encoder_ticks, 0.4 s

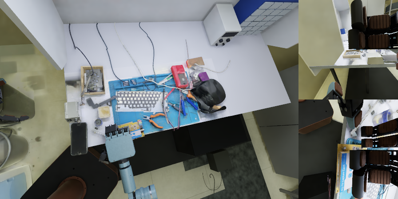R joints 145 -92 -18 35 -112 -38 1, 460 23 19, 7 7 -100, -86 -50 -9, 16, tips -72 -80 102, -70 -102 106, -49 -116 106, -14 -82 62, 5 -92 53. L joints -92 -51 -125 79 -105 -131 -16, 354 423 132, 92 1 -38, 1 -100 2, 147, tips -81 47 121, -118 210 87, -92 222 82, -12 82 61, 8 92 53. Camera 474 10 750, 32 -2 -95, 60 -77 22
3701,1003,1845,2446,769,1618,2057,16,-72,-80,102,-70,-102,106,-49,-116,106,-14,-82,62,5,-92,53,998,1463,620,2942,856,557,1865,147,-81,47,121,-118,210,87,-92,222,82,-12,82,61,8,92,53

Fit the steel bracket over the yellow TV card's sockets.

3697,1000,1838,2434,765,1609,2062,14,-72,-80,102,-70,-101,105,-48,-114,105,-14,-82,62,5,-92,53,998,1463,620,2942,856,557,1865,147,-81,47,121,-118,210,87,-92,222,82,-12,82,61,8,92,53
